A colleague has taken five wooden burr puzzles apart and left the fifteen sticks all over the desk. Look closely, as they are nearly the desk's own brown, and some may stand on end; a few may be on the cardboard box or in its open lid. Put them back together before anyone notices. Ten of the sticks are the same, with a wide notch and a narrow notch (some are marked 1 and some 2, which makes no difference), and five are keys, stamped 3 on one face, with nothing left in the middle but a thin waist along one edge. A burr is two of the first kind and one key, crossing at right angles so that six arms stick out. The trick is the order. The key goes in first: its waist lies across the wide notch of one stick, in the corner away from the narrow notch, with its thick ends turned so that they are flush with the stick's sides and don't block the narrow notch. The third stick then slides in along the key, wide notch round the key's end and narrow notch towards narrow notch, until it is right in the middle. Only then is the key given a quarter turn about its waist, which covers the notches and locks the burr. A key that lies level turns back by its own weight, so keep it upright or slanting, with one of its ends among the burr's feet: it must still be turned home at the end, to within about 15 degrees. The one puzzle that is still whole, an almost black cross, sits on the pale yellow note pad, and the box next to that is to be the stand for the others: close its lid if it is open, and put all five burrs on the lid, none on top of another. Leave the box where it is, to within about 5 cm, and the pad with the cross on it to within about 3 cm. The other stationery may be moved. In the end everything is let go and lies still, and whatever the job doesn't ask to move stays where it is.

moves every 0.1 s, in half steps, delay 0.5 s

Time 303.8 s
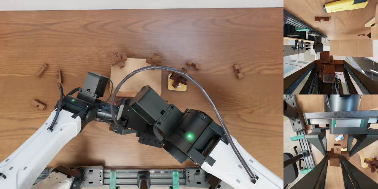C576 R501629264464593509524500597031 L503633266590536477524501597061

R501502498498500499470
R501502498498500499470
R501502498498500499484
R501502498498500499484
R501502498498500499484
R501502503498516499490
R502502508496532500490
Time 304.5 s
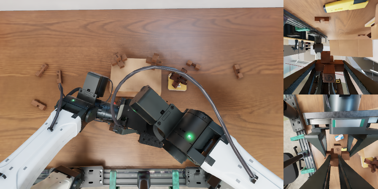C576 R501629264464593509524500597018 L503633266590537477524501597061

R502500508495542501490
R502500508495546501490
R503500507495548501490
R503500507496550502490
R504500505496552502490
R506498506496552502490 L501496498
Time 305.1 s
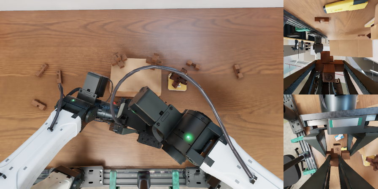C576 R501629264465593511534502594018 L503634266590537477524501597061

R507498504495554504490 L503494499
R507498504495554504490 L502494501
R507498504495556504490 L502494501
R507498504493554503490 L502494501
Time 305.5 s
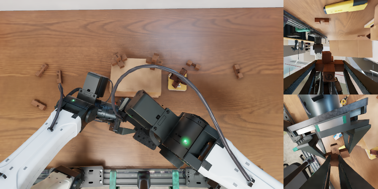C576 R501629265468593516555504584018 L503634266590538477524501597061

R509498505493554503490 L502494501
R507498504493554503490 L502494501
R507496504495554501490 L502494501
R506496506493554500490 L502496501
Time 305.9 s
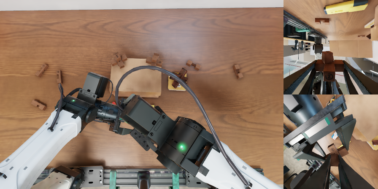C576 R501629265472594522574506567018 L503634266590538477524501597061

R507498504493554500490 L501496503
R507498504493554500490 L501496503
R505498503495554501490 L501496503
R505498503495554501490
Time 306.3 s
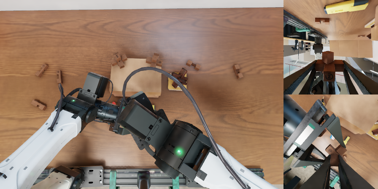C576 R501629266477594526588509546018 L503634266590537477524501597061

R505500503495554501490
R505500503493554500490
R503500502493550500490
R502500504495548501490
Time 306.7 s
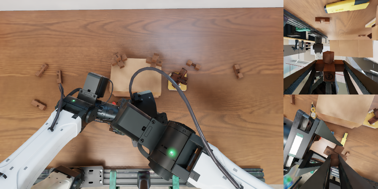C576 R502629266483595528597511521018 L503634265590537477525501597061

R500498504496538502490
R495498504497530501490
R495496504499520502490
R495496504500512500490
